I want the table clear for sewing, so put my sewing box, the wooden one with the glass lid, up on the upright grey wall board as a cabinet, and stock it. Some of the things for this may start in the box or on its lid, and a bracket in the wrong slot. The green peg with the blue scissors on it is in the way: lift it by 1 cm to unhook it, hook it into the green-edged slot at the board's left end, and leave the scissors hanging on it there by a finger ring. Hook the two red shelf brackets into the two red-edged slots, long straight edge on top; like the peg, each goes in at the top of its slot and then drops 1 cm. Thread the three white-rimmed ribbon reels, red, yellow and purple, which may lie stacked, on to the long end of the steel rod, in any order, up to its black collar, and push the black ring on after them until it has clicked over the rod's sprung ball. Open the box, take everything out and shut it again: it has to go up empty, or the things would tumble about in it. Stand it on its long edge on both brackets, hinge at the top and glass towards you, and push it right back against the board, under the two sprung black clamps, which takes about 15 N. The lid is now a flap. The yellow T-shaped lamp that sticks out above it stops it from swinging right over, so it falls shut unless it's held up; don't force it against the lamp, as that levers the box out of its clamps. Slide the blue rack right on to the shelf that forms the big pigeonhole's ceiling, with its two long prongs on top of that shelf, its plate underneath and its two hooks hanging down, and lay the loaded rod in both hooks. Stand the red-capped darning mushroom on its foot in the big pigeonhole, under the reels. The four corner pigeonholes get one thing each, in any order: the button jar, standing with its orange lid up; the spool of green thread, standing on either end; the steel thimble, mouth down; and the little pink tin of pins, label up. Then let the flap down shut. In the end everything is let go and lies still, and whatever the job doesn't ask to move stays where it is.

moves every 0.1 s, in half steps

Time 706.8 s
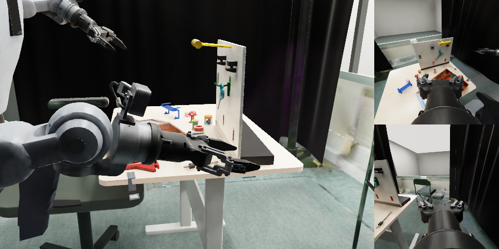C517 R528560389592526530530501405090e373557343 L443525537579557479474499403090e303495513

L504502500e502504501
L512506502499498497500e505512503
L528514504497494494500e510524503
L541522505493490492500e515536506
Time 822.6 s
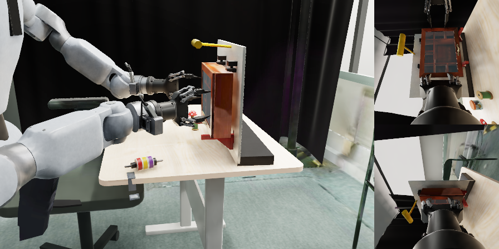C517 R517556480582500557500600500070e414559357 L512557538597500477500600499069e367502551

R531498499 L525500505
R534498497e530492501 L526498503
R525498493e524492498 L517498503
R511498493 L507498504
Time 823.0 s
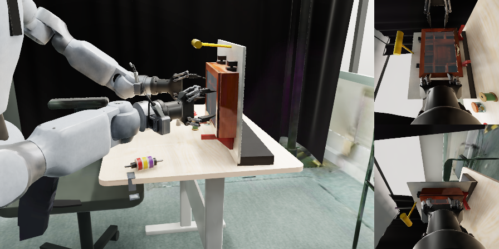C517 R521556481582500557500600501070e418558357 L516557538597500476500600499070e368505551

R506500494 L505498503
R506500494 L505498503
R506500494 L505498503
R506500494 L505498503
R506500494 L504498505
R506500494 L504498505
R479500493 L478498501
R450500490498502499500 L452498503
R447510495476494482492 L451516481503498502493
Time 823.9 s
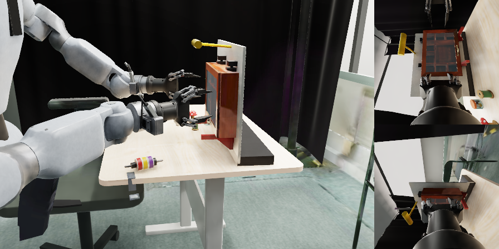C517 R516556479583499556503600496069e417557354 L511557539598499478501600500069e366502551

R463516497457488466492 L465534461502496504493
R493524484438486451483 L486550432500494504481
R501526487429482443487e554464441 L498566418499492506485
R509534484424480440480e554460446 L505568406497492505477
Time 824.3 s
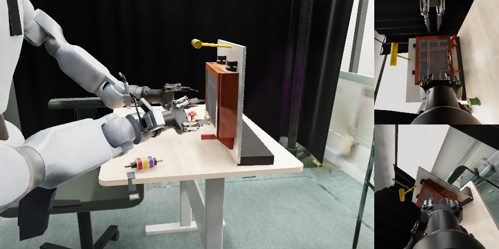C517 R514560476575498566540580456051e427551343 L509566527599502484498600501049e365508549

R510538483424482440486 L506568413500490504484
R511534485426482437479 L507566414500490504476
R507532488427482435486 L507566414499492506484
R506532490428482433482 L505538447498496503490
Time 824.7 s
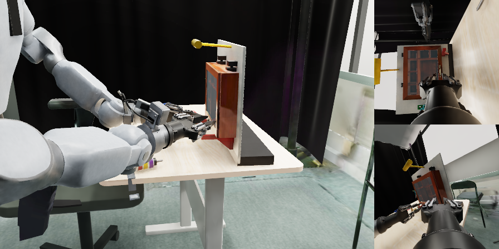C517 R516566473567502574573521434028e438541334 L510579511599505490495600500023e366521542

R505530491431482431488e536464481 L499512481
R506528494435482428488e532470488
R506530494438484428493
R506526497439482426492
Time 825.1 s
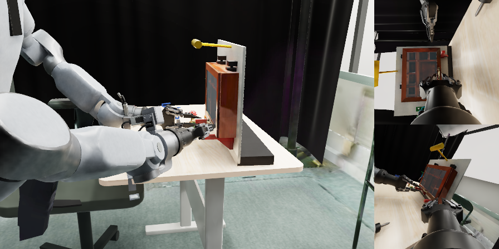C517 R517571472559505581572451451014e447533331 L510580509599505490495600500022e367522541

R505524499441480425495
R505524499442478423495
R505524499441478422500
R505522499442480421491e534460505
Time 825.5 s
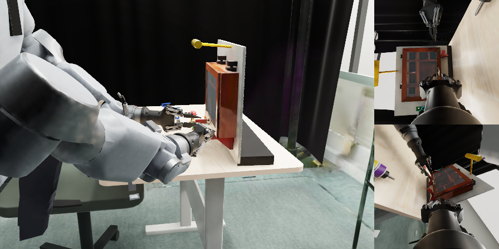C517 R518575472549509587533406492004e455524332 L510580510599505490495600500022e367522541

R504520500443478422494e533462507
R503516499467488458500
R503504499493498489500
R494504503
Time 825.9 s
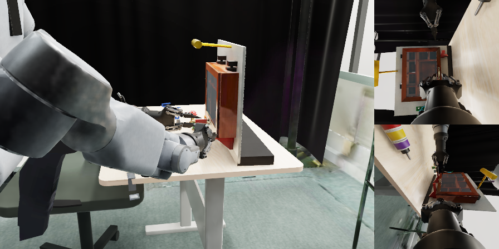C517 R520577472546513588506401512000e459520332 L510580510599505490495600500022e367522541

R494508503
R494506503
R495506501
R495504501
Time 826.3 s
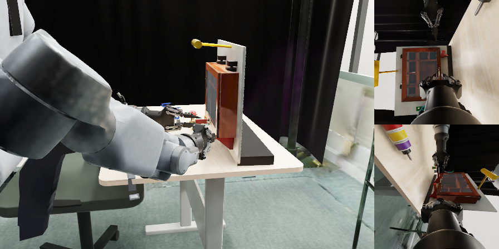C517 R519578472546513588507401512000e459520333 L510580510599505490495600500022e367522541

R496502502
hold
hold
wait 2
L514502499
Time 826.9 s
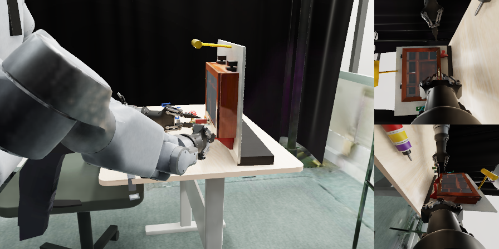C517 R519578472546513588507401512000e459521333 L510580510599505490495600500022e367523541

L527502497
L533502494
L534502492
L522504494500500500478
